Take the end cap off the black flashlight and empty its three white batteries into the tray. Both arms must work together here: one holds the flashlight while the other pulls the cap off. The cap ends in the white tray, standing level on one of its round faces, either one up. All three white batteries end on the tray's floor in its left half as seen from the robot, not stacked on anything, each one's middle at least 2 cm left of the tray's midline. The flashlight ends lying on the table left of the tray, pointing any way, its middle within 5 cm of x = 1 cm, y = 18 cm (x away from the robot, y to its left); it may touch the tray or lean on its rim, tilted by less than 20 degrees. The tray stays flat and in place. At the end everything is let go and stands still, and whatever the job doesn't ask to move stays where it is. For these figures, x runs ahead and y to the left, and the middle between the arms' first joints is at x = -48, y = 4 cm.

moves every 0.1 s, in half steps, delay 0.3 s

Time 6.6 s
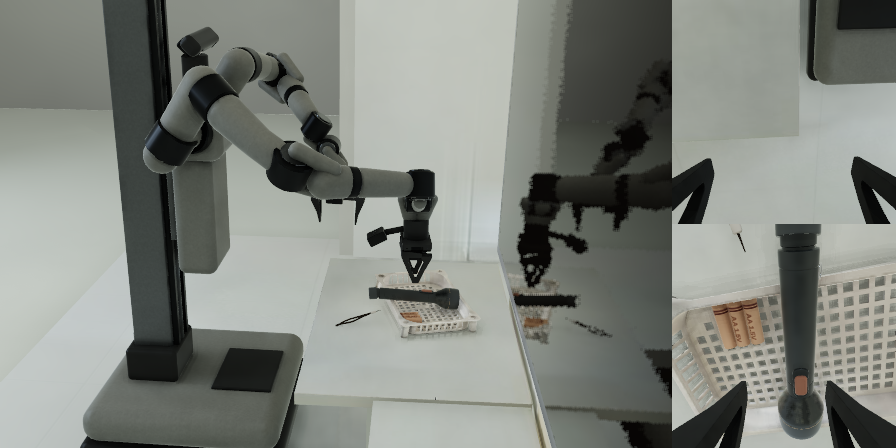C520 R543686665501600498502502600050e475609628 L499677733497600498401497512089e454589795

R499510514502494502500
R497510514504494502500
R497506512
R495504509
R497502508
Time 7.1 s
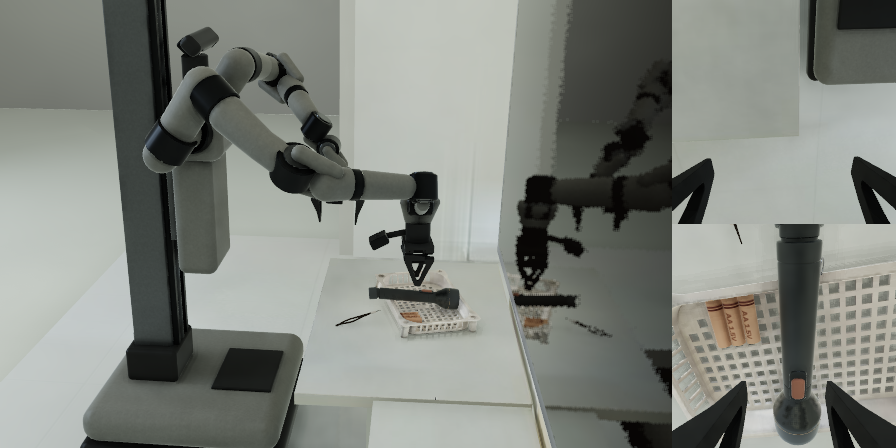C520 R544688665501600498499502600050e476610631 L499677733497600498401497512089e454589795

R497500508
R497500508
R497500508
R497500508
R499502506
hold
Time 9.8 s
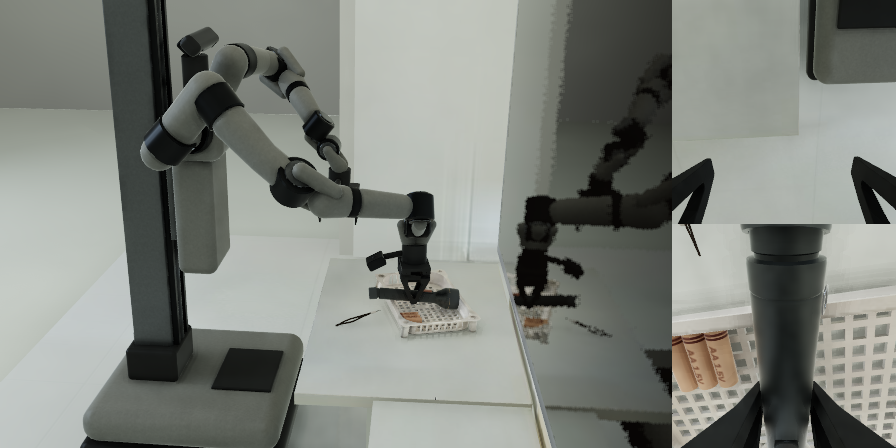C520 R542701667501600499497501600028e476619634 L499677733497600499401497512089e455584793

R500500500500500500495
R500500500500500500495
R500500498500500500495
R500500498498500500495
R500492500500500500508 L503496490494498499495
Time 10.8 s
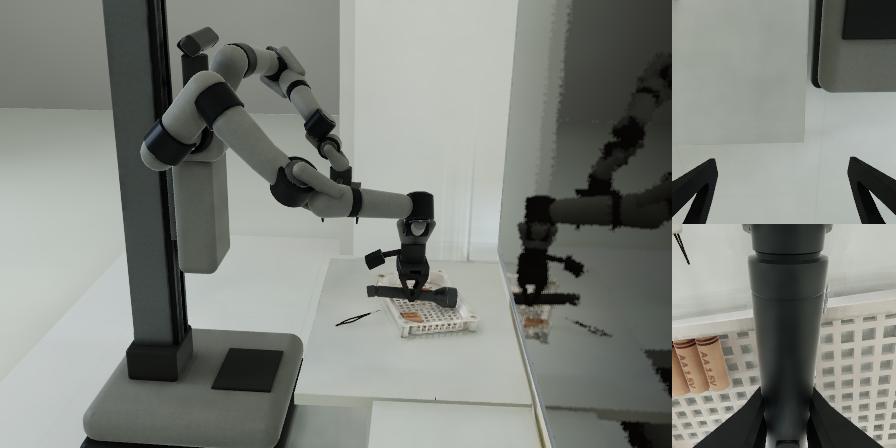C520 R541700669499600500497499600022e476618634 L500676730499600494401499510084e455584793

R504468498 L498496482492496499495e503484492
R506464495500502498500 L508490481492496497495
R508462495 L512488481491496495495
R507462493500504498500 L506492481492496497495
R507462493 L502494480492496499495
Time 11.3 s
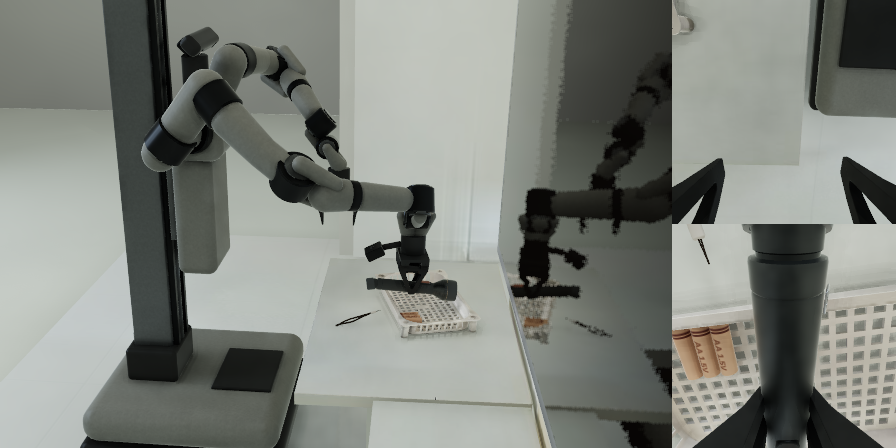C520 R541695668499600501497499600022e476615632 L500675725499599485400500505075e456584792

R508466495 L498496480492498501495
R505472489502508500500 L497494474490498499495e503490494
R500476484504514504500 L499492468486496497495e503488494
R499478476504518504500 L509486471487494495495
R499478476504518504500 L515484474487492495495
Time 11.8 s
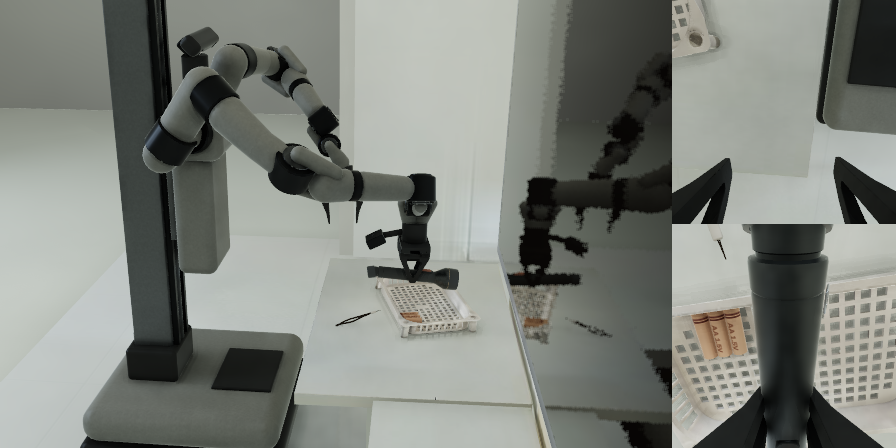C520 R541688668498600502499498600022e476610630 L501673721502598478400503501065e456584792

R500482480502514504500 L508492479490496497495
R500484484504514504500 L500496478490496499495
R500488484504516504500 L499494474488494499495
R497492474505518506500 L503490470486494497495e505496493
R497492472505518506500 L500490466486496497500e505494493
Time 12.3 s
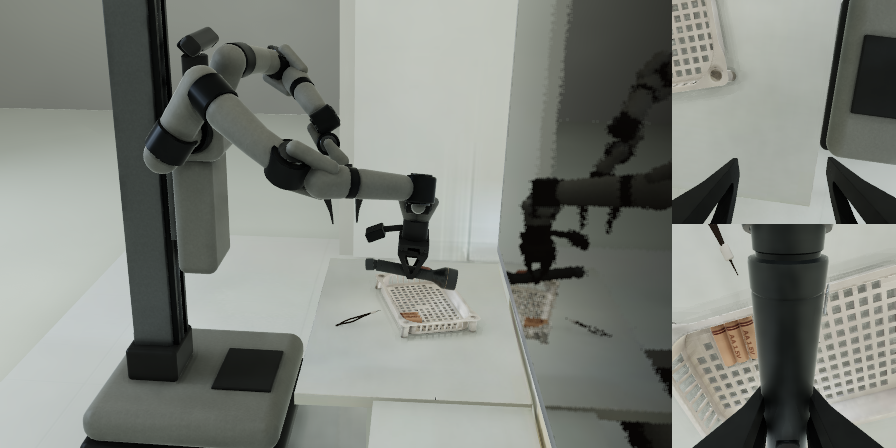C520 R540684664494600507512493599022e474607626 L503670715507595468400506496056e457583792

R500490482504514504500 L504492479492496497500
R500492480502514504500 L512488481492496497500
R500492480504516504500 L507490475488494497500
R499492474505518506500 L509490469485494495500
R497492472505518506500 L501494472488494499500e508502495
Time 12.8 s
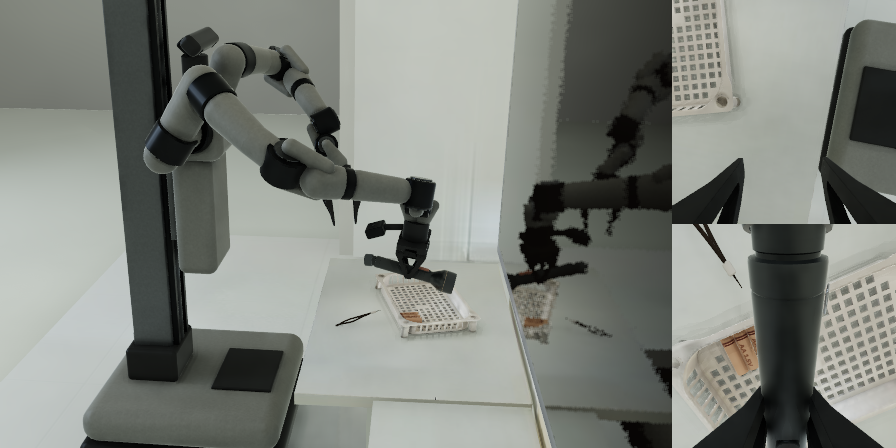C520 R538682661491599514524489596022e472606623 L503669708510591459401507491050e458584791

R498494480502514504500 L499494476490496499500e507496493
R498494480502514504500 L504492477490496497500
R498492482504516504500 L508490477490494497500
R498492480507518505500 L505490473488494497500
R498492478507516505500 L505492469486494497500
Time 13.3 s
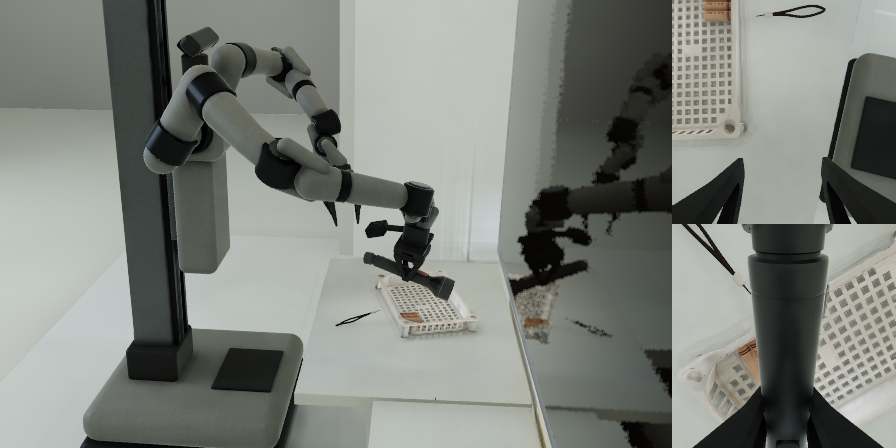C520 R537682657488597519537486592022e470605620 L505666701514586450401508485050e459584790

R498494482504512504500 L501494476490496499500
R496498480505514506500 L499494476490496499500e507500493
R496498478505518508500 L503490472488494499500e507500493
R496498476505520508500 L505490471488494497500
R493498475505518508500 L509486471485494495500
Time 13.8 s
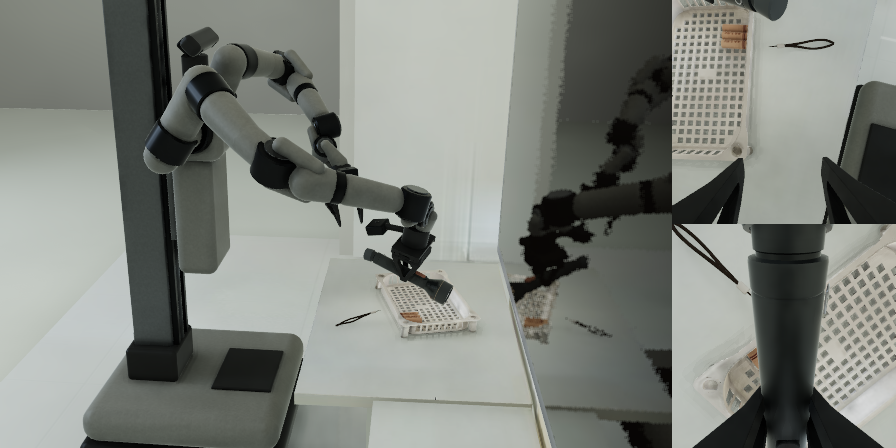C520 R536680654487596526547483586022e468604617 L507664695519580443403509479050e461587790

R494498479505514506500 L504494477490496499500
R494498483505514506500 L500496478490496499500
R494498481505516506500 L503492474488496497500
R494498477505518506500 L503490470486494497500
R494498481507518507500 L503490468486494499500e513508491
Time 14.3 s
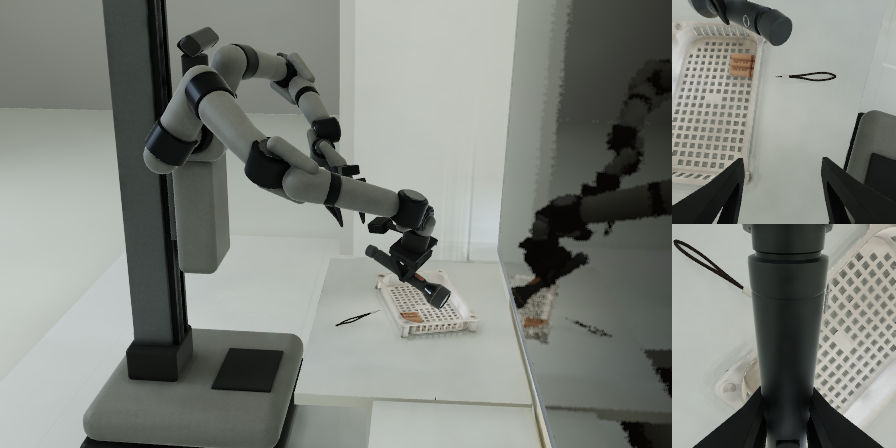C520 R535679650486593533559481579022e465603614 L508662689524573436404508474050e463588789

R495498486505514506500 L501492476490496499500e511502491
R494498485505514506500 L504494479492496499500
R494496483507516505500 L507490475488494497500
R494496481507516507500 L505490471486494497500
R492496481507516507500 L503492472486494497500
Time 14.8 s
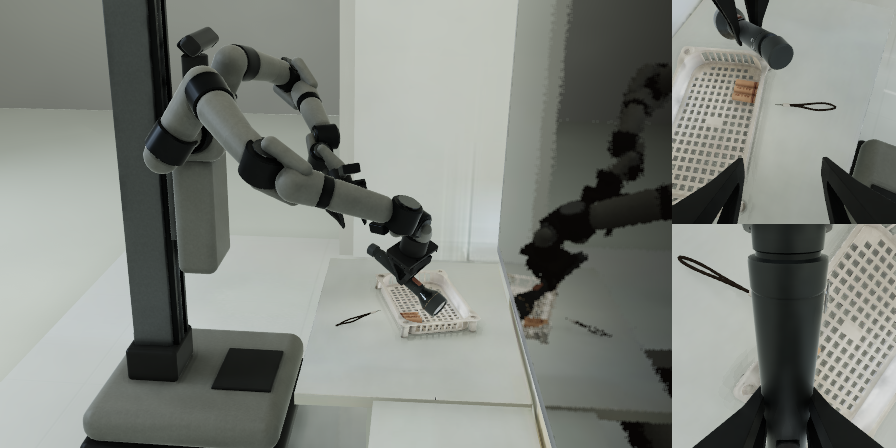C520 R534679645486591539570481569022e463602611 L509660683528566430405507468050e465591787

R494498485505514506500 L504494479490496499500
R494498483505514506500 L504494477490496499500
R492498485507514505500 L507494475488494497500
R492498483507516507500 L505492469486494497500
R492498481507518507500 L505492471488494499500
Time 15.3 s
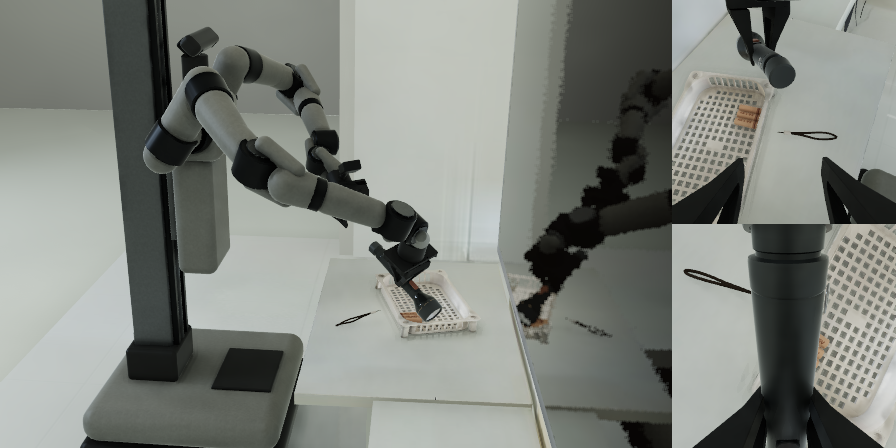C520 R533678641487588545579481559022e460602609 L510657677533558425407506463050e468595785

R495496486505514506500 L506494479490494499500
R495496486505512506500 L506494477490496497500
R495496486507514505500 L505496475490494497500
R492498485505514506500 L507494471490494497500
R494498483505514506500 L505492471490496497500
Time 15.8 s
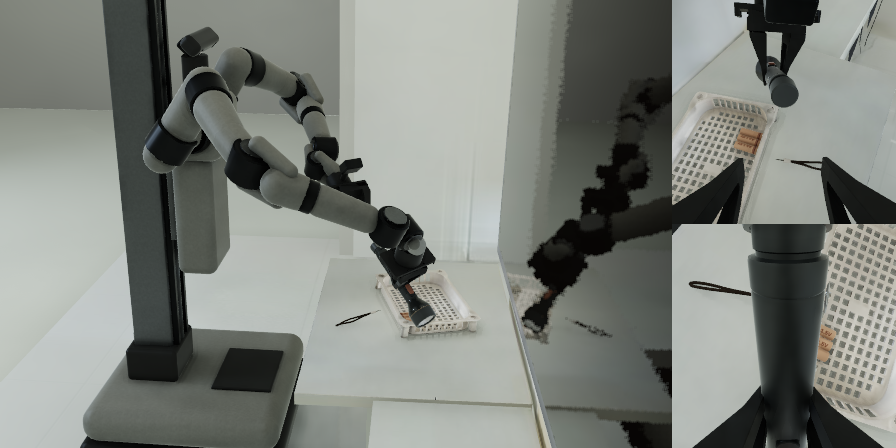C520 R531677638489585552586483548022e457601606 L512655670538549422409504458050e470601783

R497496488505514506500 L507494475490496497500
R497498490504510504500 L506496481492498499500
R497498494502506502500 L506500483494498499500
L508502485
L507504485
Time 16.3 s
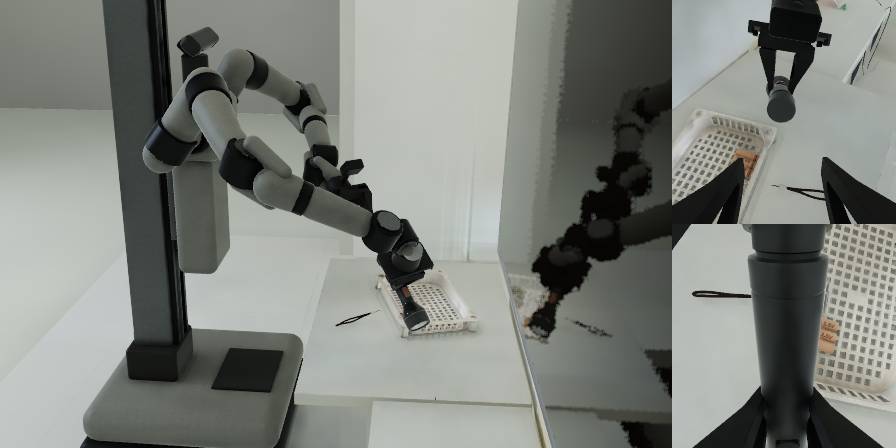C520 R530677634490582556591485538022e455601605 L513654664542542420411501454050e473606780

L507502485
L507502487498498498500
L505506489e496540496
L495510490e498528496
L493506487e501514494
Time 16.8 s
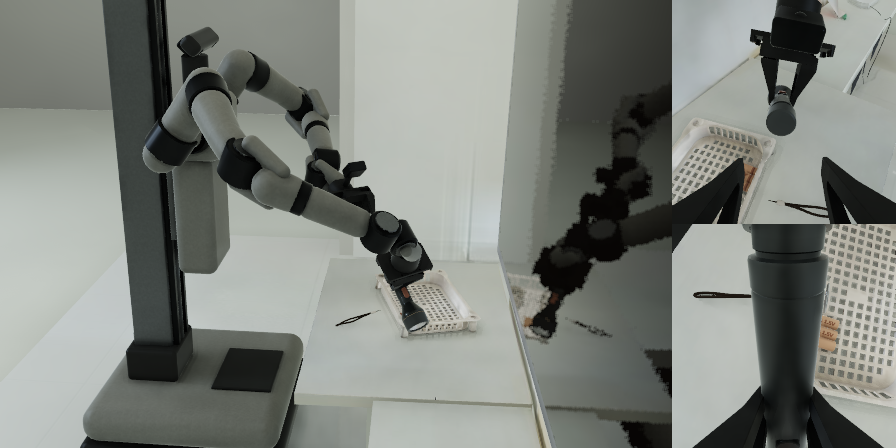C520 R530677634491582557592485536022e454600604 L516653661544539419412501453050e474610777

L501498488
L501502490498500500500
L499504492e501510494
L501502492
L505504491
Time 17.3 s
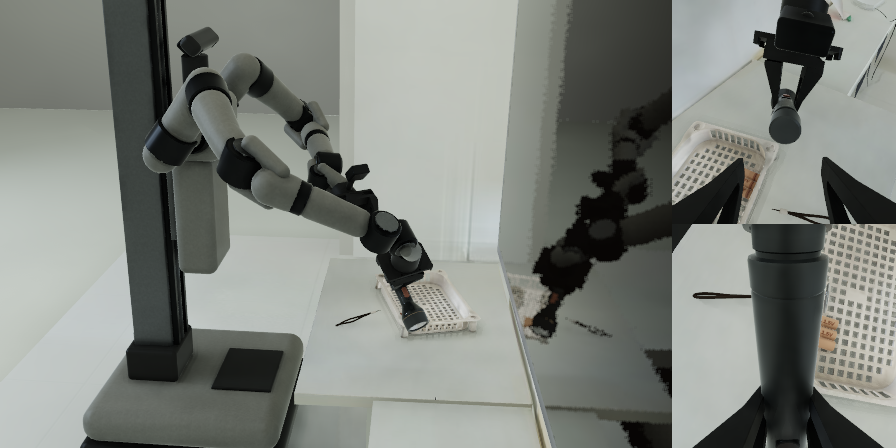C520 R530677634491582557592485536022e454600604 L517655658545538419412500452050e474617776

L505502491
L505504493500500498500
L505506493
L504506496e494528497
L502502498e492524499
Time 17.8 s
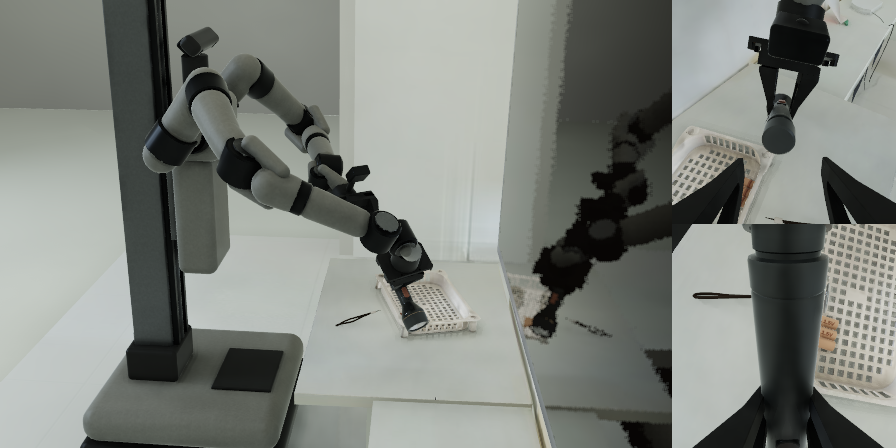C520 R530677634491582557592485536022e454600604 L517654656544537418412500452050e474620775

L494504499
L489502495
L491500495
L492500497
L494500499
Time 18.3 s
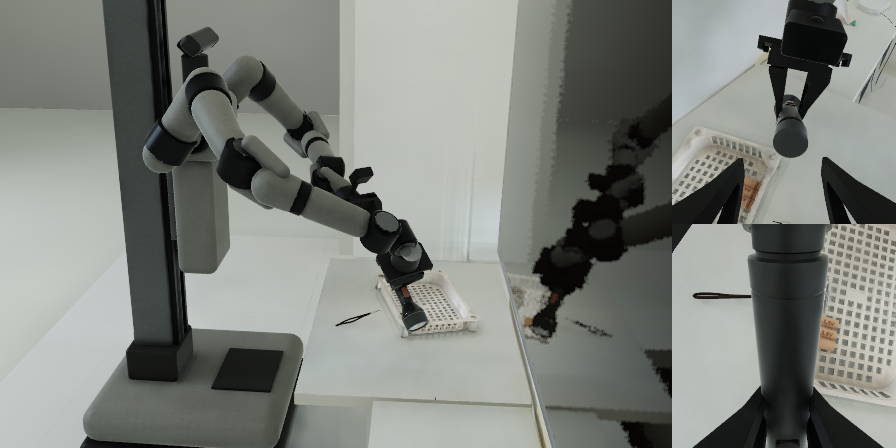C520 R530677634491582557592485536022e454600604 L519655656547537420413501450050e474623774

hold
hold
hold
hold
R500500500500500500505 L505506489
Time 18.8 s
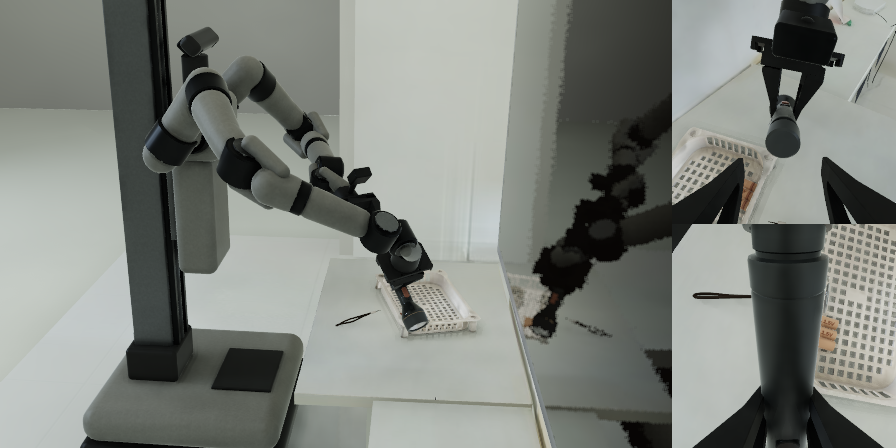C520 R530677634491582557592485536022e454600604 L518655655545537419413500452050e474624773

L510510481
L514516476
L514512484e496534482
L514510484e494540483
L510514483
L508512477
L514514484500498500495
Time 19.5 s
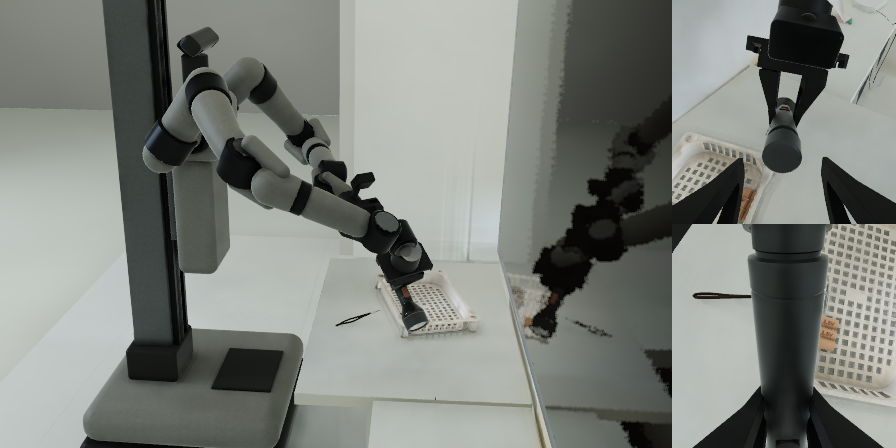C520 R530677634491582557592485536022e454600604 L520657652545537419412501452050e475628770

L513510487500498500495e492532481
L509504493500498500490e491528489
L502506498500498502490
L498500496500500500490
L500498498500500500490
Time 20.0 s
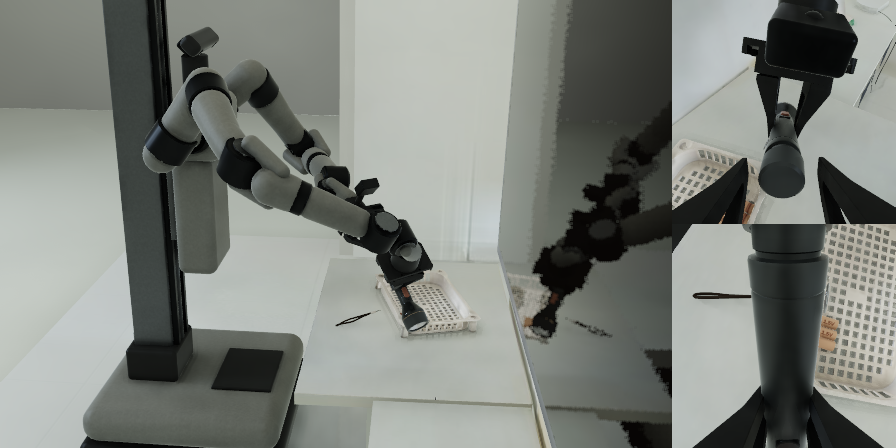C520 R530677634491582557592485536022e454600604 L522659648546537419413501451043e474634766

L500500500500500500490
L500500500500500500490
L500500500500500500490
L500500500500500500495
L500500500500500500495
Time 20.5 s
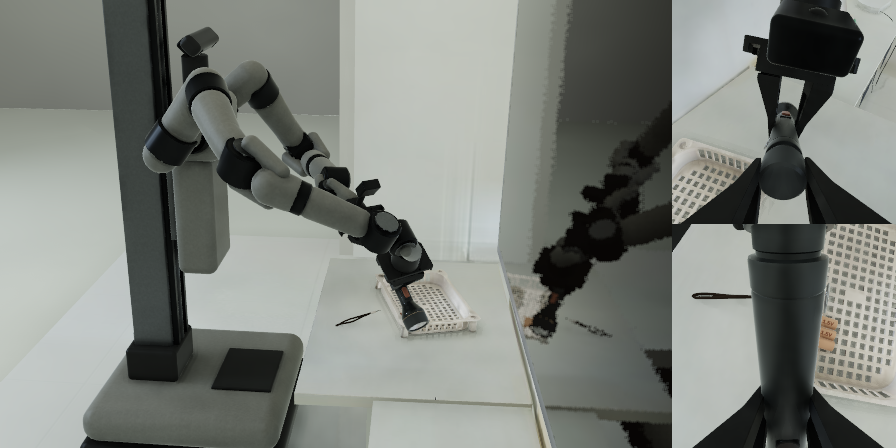C520 R530677634491582557592485536022e454600604 L523660647545537419413501451027e474635765

L498496504500500500495
L495492509500500500505
L493488511
L495490509e483522506
L497490508e480528504
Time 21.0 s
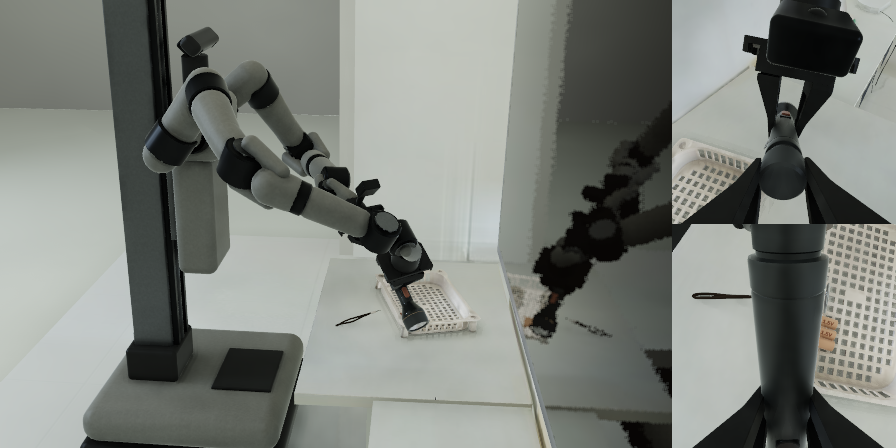C520 R530677634491582557592485536022e454600604 L522659647545537419413501451027e473635765

L495496509
L490498505
L497494508
L497494508e482526502
L499492508e478532498
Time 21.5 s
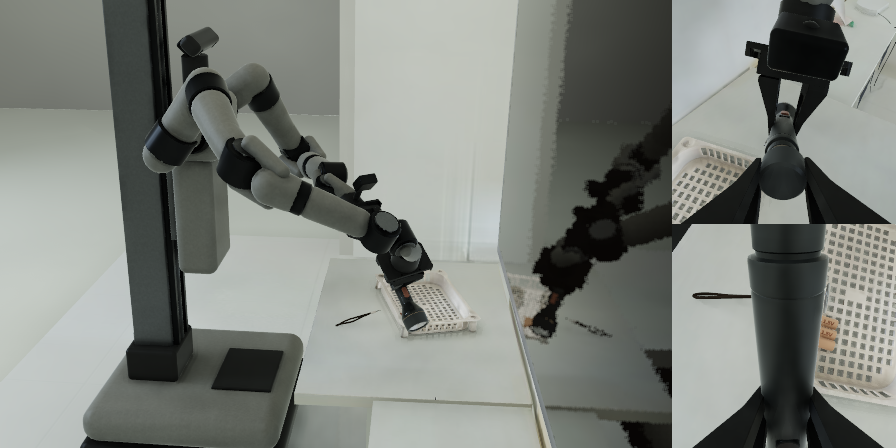C520 R530677634491582557592485536022e454600604 L521657649545537419413500451027e471638767

L495498507
L490496503
L497492506
L499494508e484520500
L499494510e480524498
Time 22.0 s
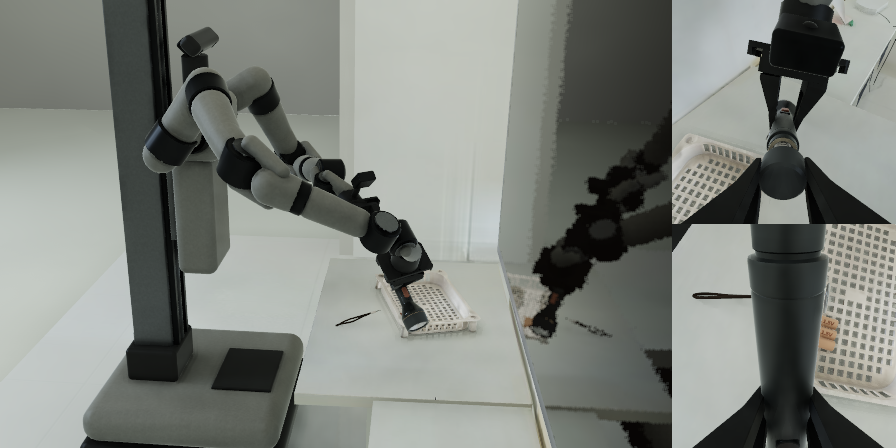C520 R530677634491582557592485536022e454600604 L520656651545537419413500451027e468642768

L495494507
L494494501
L500496502
Le494510497
Le494510497
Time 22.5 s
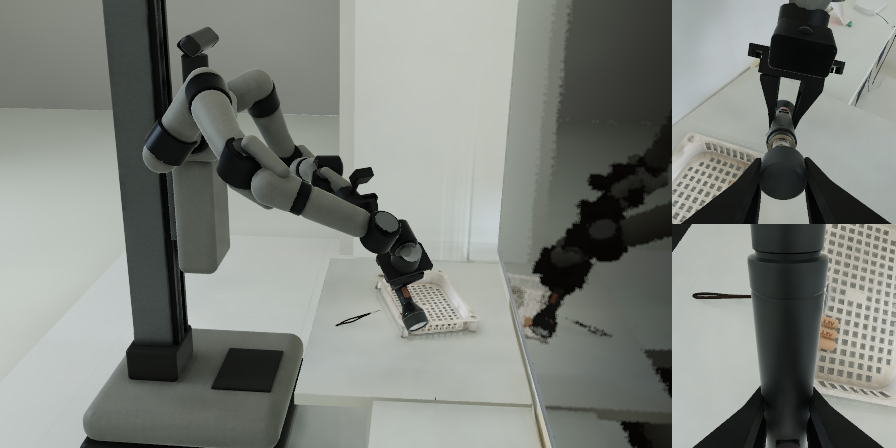C520 R530677634491582557592485536022e454600604 L519654653545537419413501451027e465644768

hold
hold
L500496498
hold
hold
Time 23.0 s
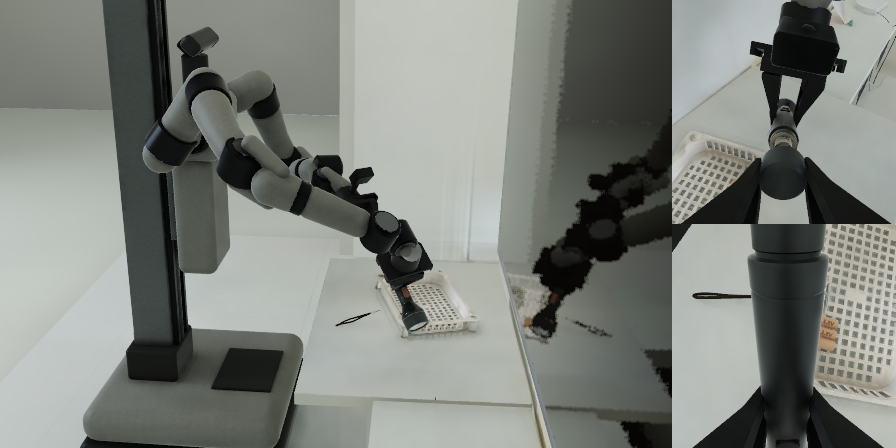C520 R530677634491582557592485536022e454600604 L519655653545537419413501451027e465645768

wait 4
L509520513515504507500
L519540526529510511500
L530546535537512512500
L532550539539510510500
L532550535537510512500e533466487
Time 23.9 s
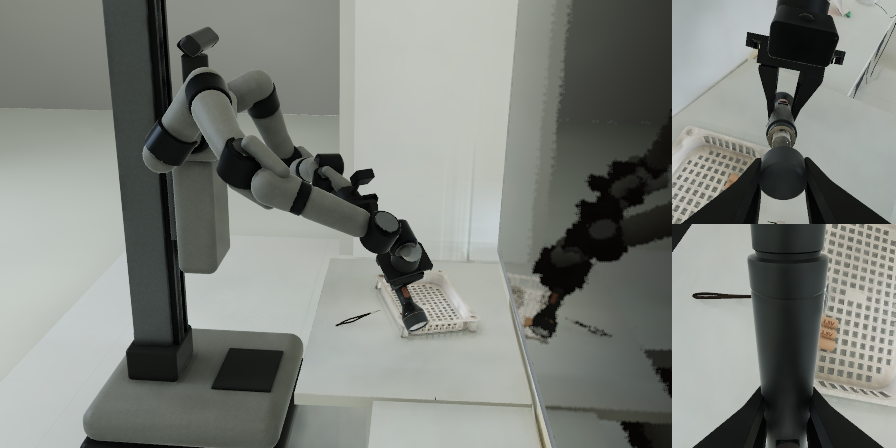C520 R530677634491582557592485536022e454600604 L519657654542543420411501454027e466644768

L531548531537510512500e536466480
L535544525537510510500
L536542520537512510500
L538544516537512510500
L542542516537512510500
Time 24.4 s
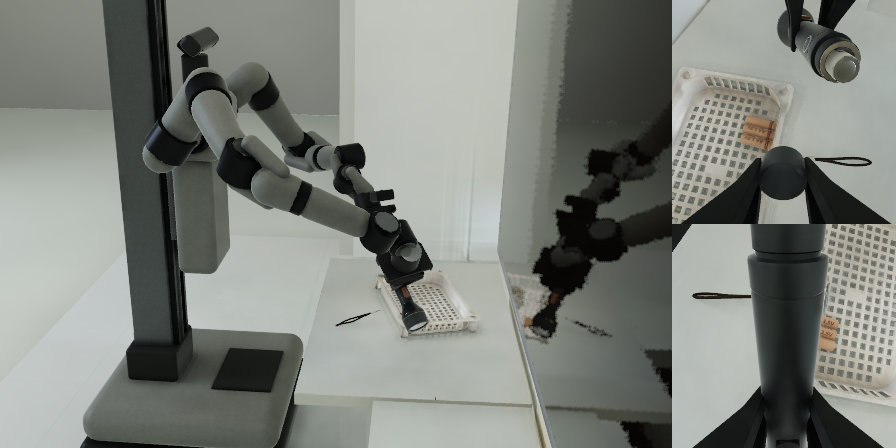C520 R530677634491582557592485536022e454600604 L526670663528572436407504464027e475634765

L541540512537512510500
L543538510537510510500
L543538506537512510500
L543538506537512510500
L536546500529510505500
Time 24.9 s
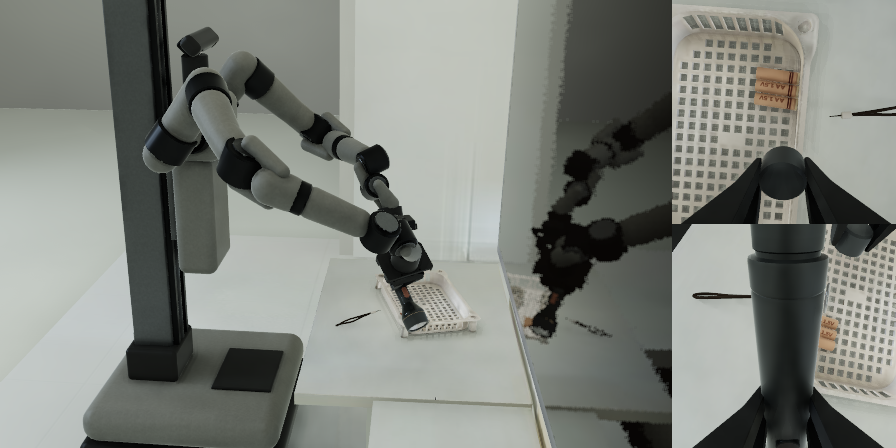C520 R530677634491582557592485536022e454600604 L534683667512591461403502476027e485620753

L528554495518510502500
L512544495510506503500
L504540500
L502544500
L498542500
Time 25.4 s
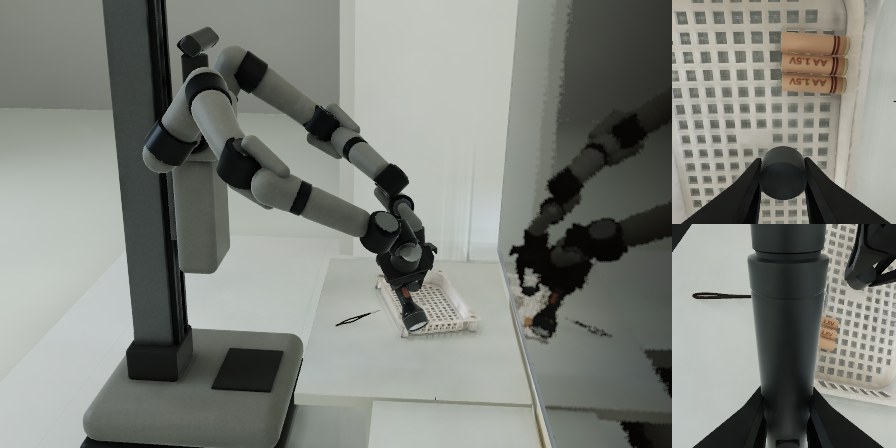C520 R530677634491582557592485536022e454600604 L543695669503599485401501484027e489612732

L500530504
L506512501500500498519
L506504501500500498519
L506502501500500498513
L506502503
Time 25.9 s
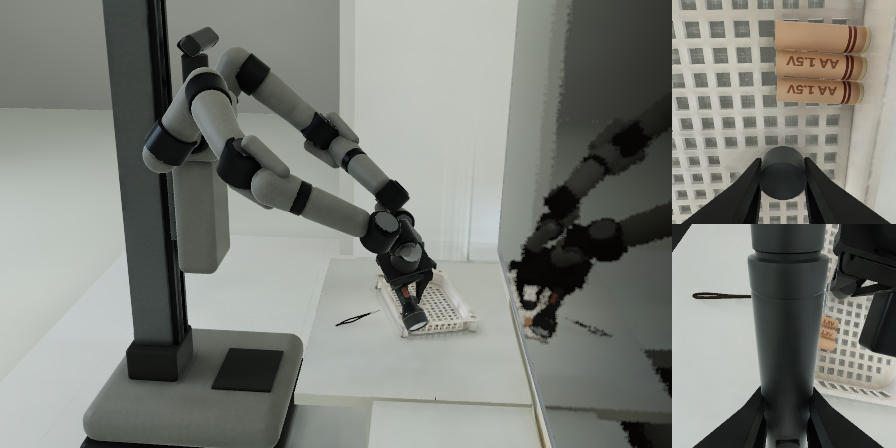C520 R530677634491582557592485536022e454600604 L542703669502599487401499484030e488615728

L506502503
L506502503
L504502504
L502488502
L502474502
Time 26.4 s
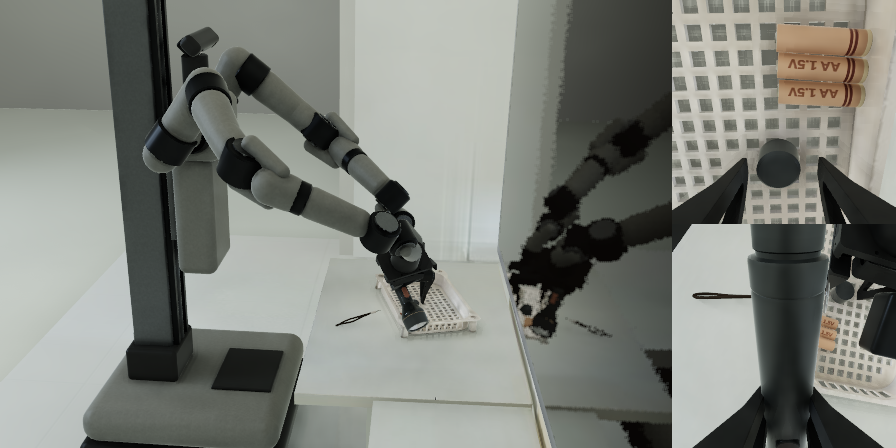C520 R530677634491582557592485536022e454600604 L542703668502599486401500484045e488615728

L500450502
L502434504
L502454504
L498484504
L492500505
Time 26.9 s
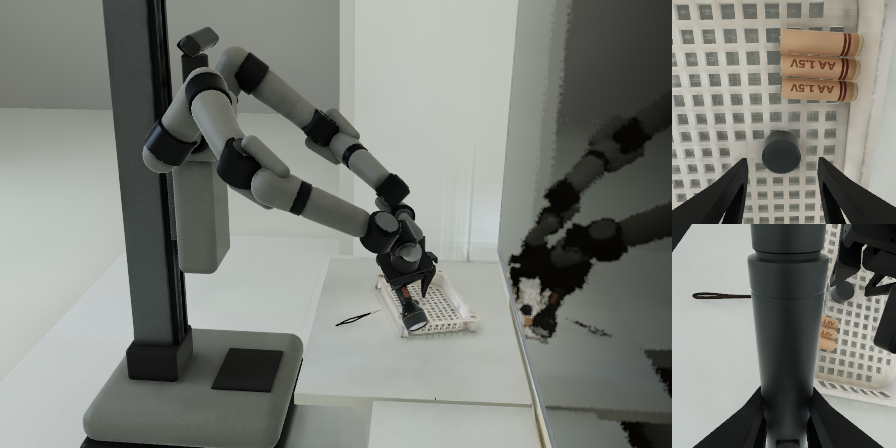C520 R530677634491582557592485536022e454600604 L543698668503599486401501484045e489613729

L492502505
L492502503
L492502503
L494502503
hold
hold
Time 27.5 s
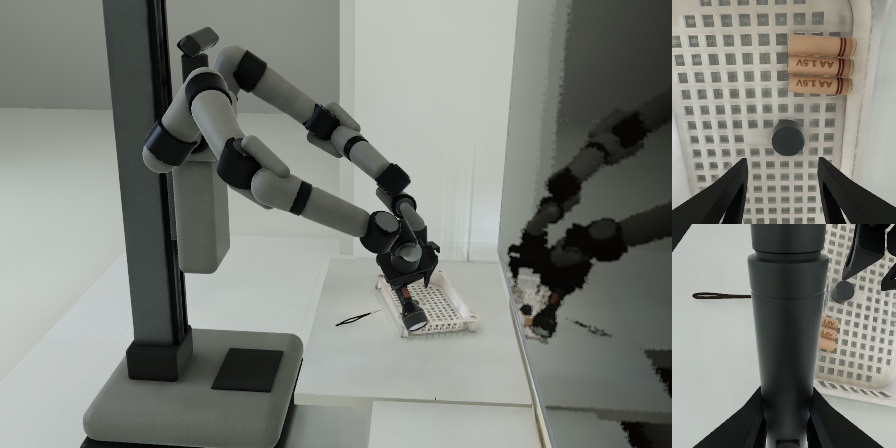C520 R530677634491582557592485536022e454600604 L544693668504599486401502484045e489610731

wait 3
L495492509
L492484517
L495482525
L501478526
L499478526
L500484518
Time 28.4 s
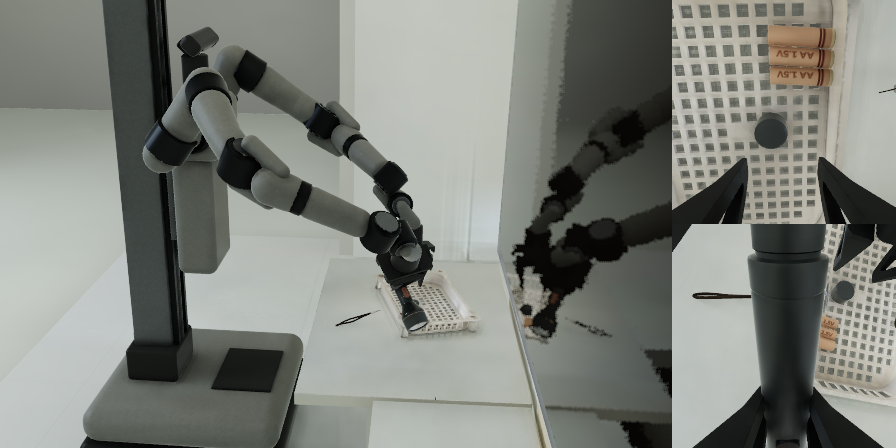C520 R530677634491582557592485536022e454600604 L540692670501599486401499485045e489610734

L500486522
L498486522
L497484526502502498500
L497482528
L495482527
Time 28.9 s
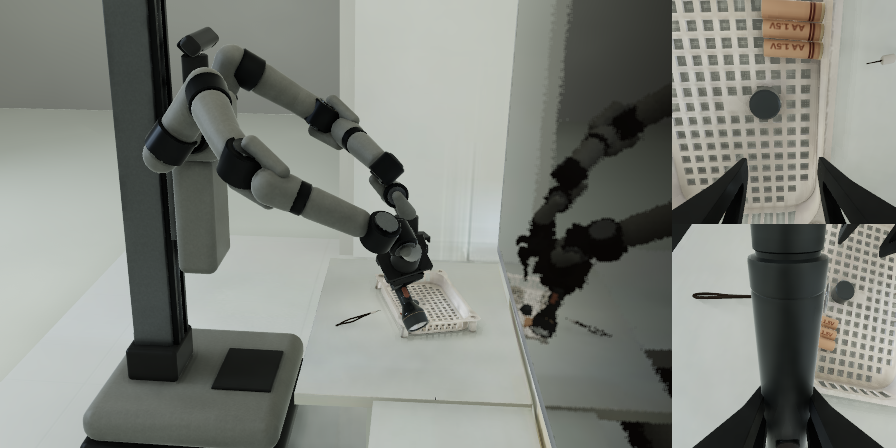C520 R530677634491582557592485536022e454600604 L538689675501599486401499485045e489608741

L500488518
L500492522
L495492525502502496500
L493490529
L495490531504502496500
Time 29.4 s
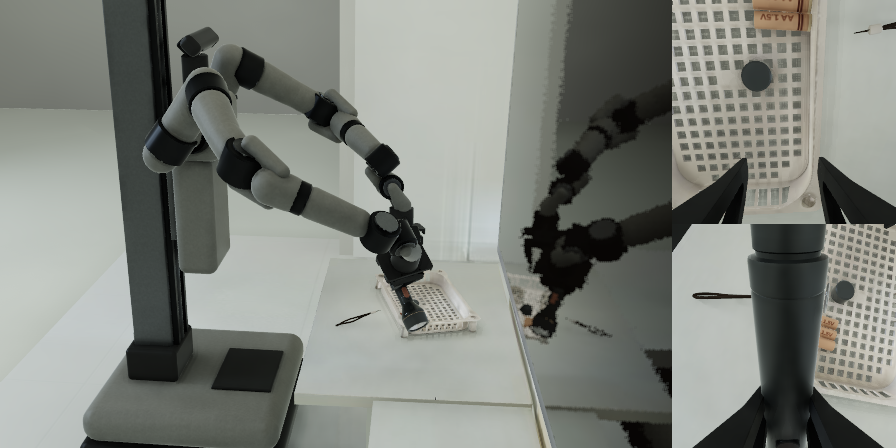C520 R530677634491582557592485536022e454600604 L536686680500599486401498486045e489605747

L497490530
L502494518
L500494518
L496492523502502498500
L493492529
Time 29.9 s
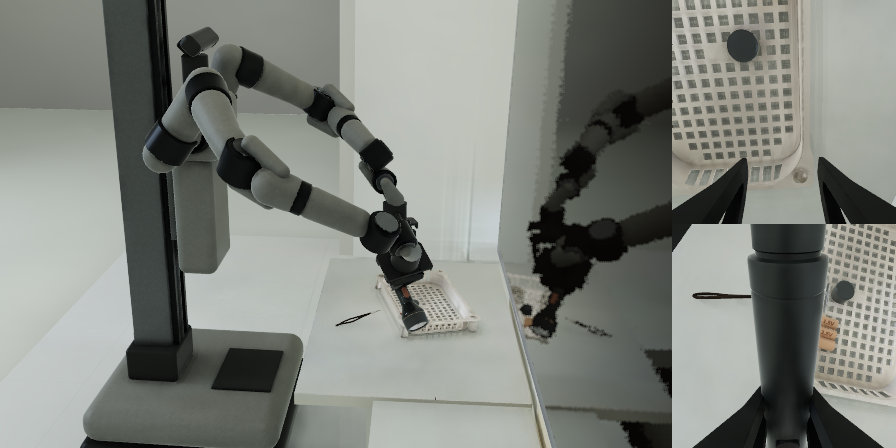C520 R530677634491582557592485536022e454600604 L532684686501599488401499488045e487603753

L495492529502502498500
L493492525
R507504509496498496500 L493494525500504498500
R516508516489496495500 L493492525
R518512520485496495500 L493492525502504496500
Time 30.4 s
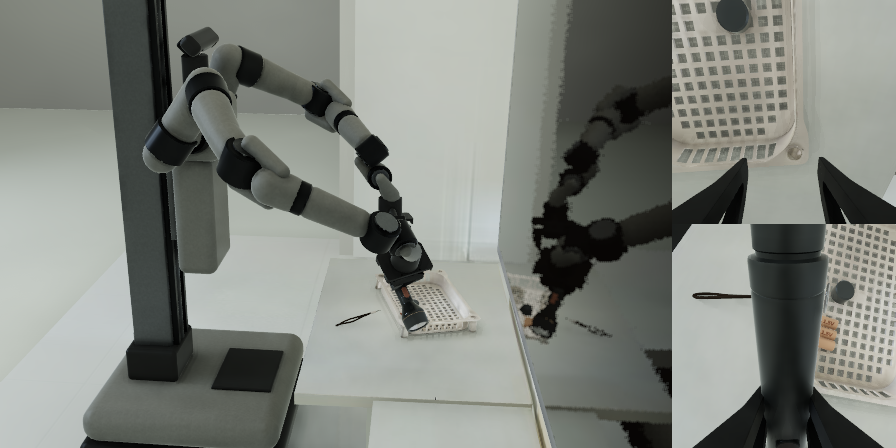C520 R530677634491582557592485536022e454600604 L529683692500599489401499489045e486601759

R525504528485496493500 L495492525
R527500529487496493500 L497492524
R518498518491498495500 L501492514
R516500516491498495500 L499494514500504498500
R520504516487498493500 L496492517
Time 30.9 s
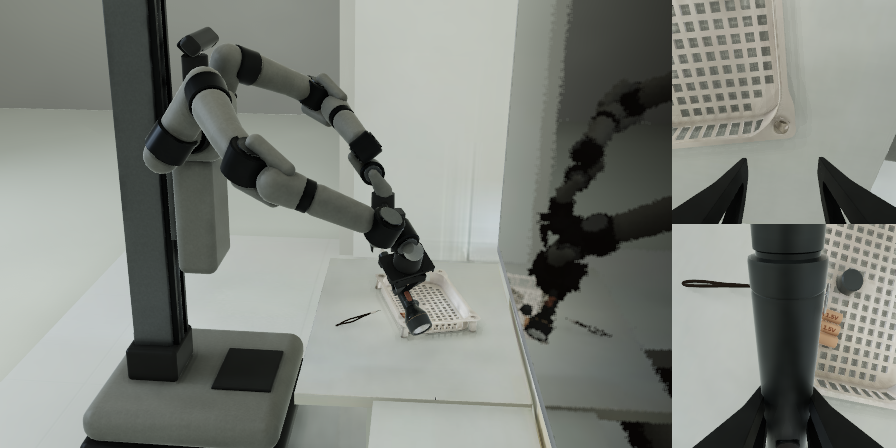C520 R532681636492587548591487539022e456600606 L526682699500600491400499491045e483598764

R523506524487496493500 L494490523
R523504530487494493500 L495492527502502496500
R525504528485496493500 L493494525502504498500
R518500518491498495500 L497494512
R518498520491496495500 L501490512
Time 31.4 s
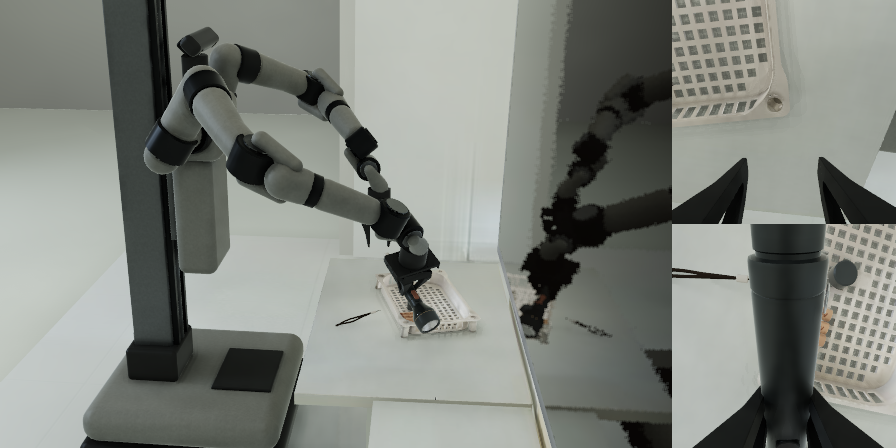C520 R536683640494592538590488542022e459599608 L523681704500600492400500493045e481595769

R518504518487496495500 L496492517500504496500
R523504526487496493500 L492492523
R525504530487496493500 L495492527500504498500
R525506526485496493500 L497490524
R525506526485496493500 L495492525502504496500
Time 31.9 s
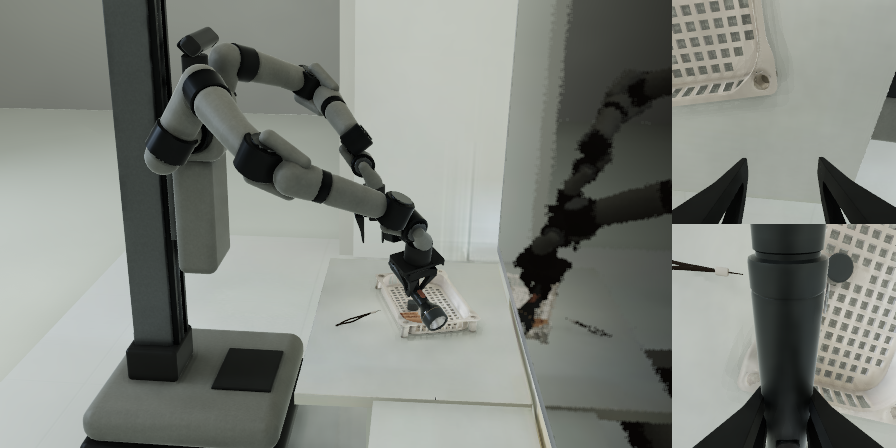C520 R540685643496596528589490545022e462599611 L520681709500600493400499494045e478593773

R525506524485496492500 L494492523502504496500
R525504524485496492500 L494492523500504496500
R524504520485498493500 L497490524500504496500
R524504522485496493500 L495490525
R524506522485496493500 L496490523502504498500
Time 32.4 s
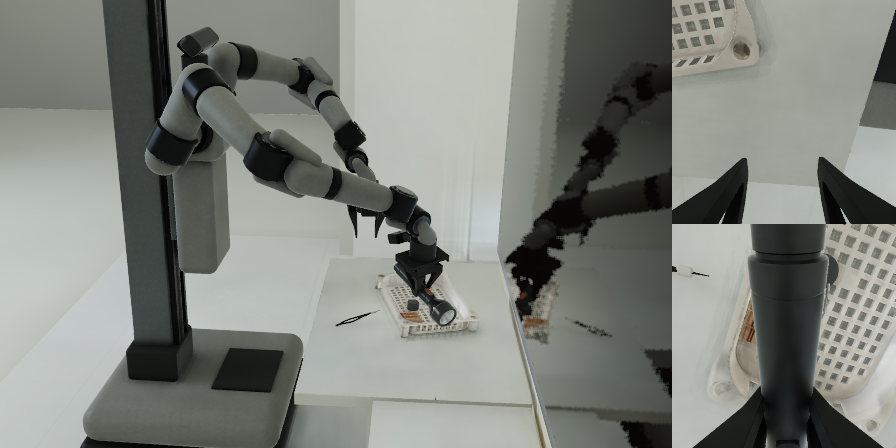C520 R544688649500599516587492549022e466600616 L516680716499600494400499497045e474589777

R524508518485498493500 L496492523502506496500
R524508520485498493500 L496492521500506496500
R524506520483498494500 L494492521
R522504520483498496500 L496490523
R522504520485496493500 L494492521502504498500
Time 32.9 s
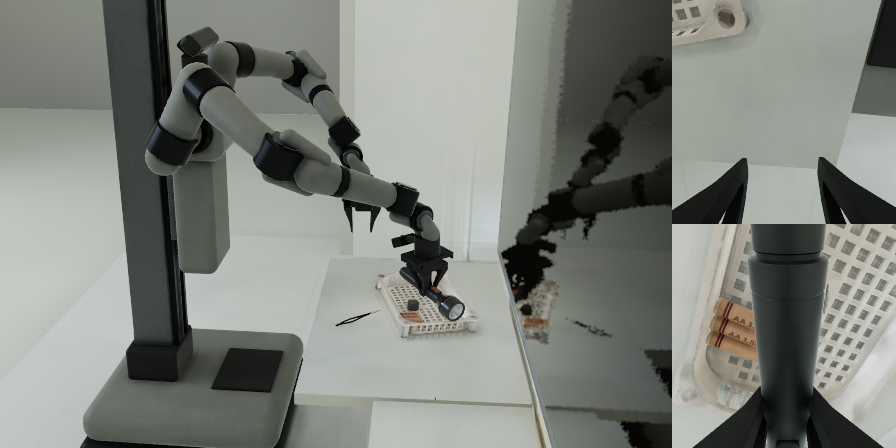C520 R549691654504600504585494552022e470602622 L513679722500600495400500499045e469585781

R524506520483496494500 L494492521
R524508518483498494500 L496492521
R522506522483498494500 L496492521500504496500
R516506518487498495500 L498494516
R507506511485498493500 L498492516500506498500
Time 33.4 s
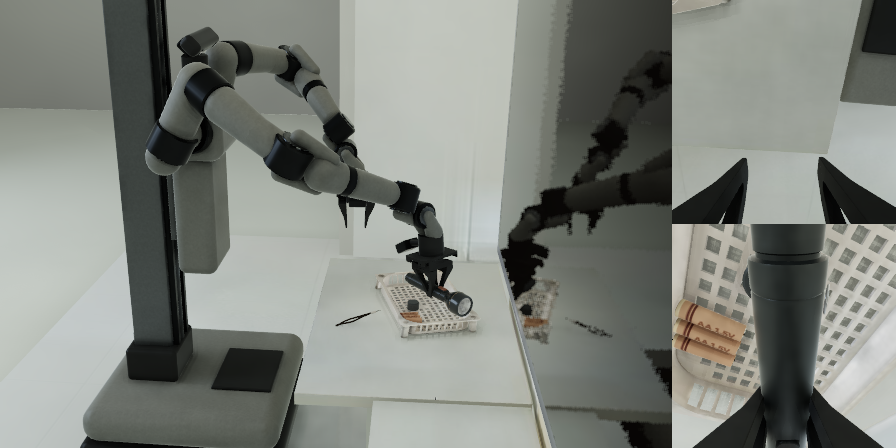C520 R554694659509599490583498555022e474604629 L510678728499600496400499501045e465582784

R506504503481500490500 L496490521502506498500
R504502502479500488500 L493492525
R507492513487498489500 L496492519
R508488515487498487500 L496492519500504498500
R507488507482500486500 L496492521500506498500
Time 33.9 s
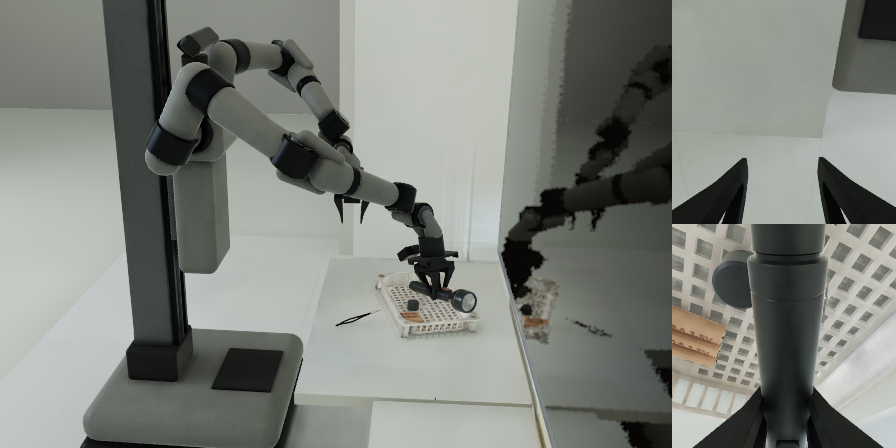C520 R556696660514596476583502556022e477605635 L507677734499600497400499503045e460579787

R503492508480498486500 L494492523500506496500
R505492512485498490500 L498492518
R511488513491500491500 L496492519502504498500
R515486510493500493500 L494492521
R515488508493500495500 L492492523
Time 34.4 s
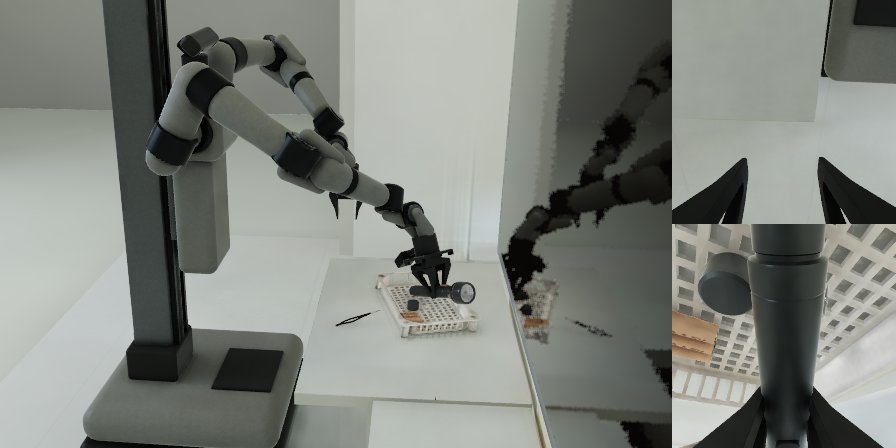C520 R556696662524590463583502556022e477605638 L505676739499600497400499505045e454576789

R512490503493500495500 L498492518
R512492503495500494500 L498492516502504496500
R515492505496500496500 L494492519502506498500
R515492507494502497500 L490492523500506498500
R511494507 L498492520
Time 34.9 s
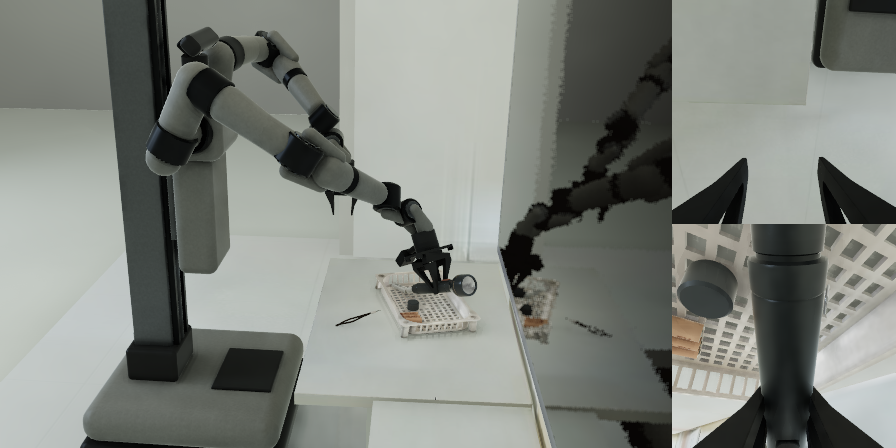C520 R558695665528587459582501557022e478606642 L502675745499600499400499506045e449574791

R509494509498500496500 L496492519502504498500
R511492505496500496500 L494492521
R513492505495502494500 L492492523
R511494505 L496494519500504498500
R511488507496500496500 L501494506
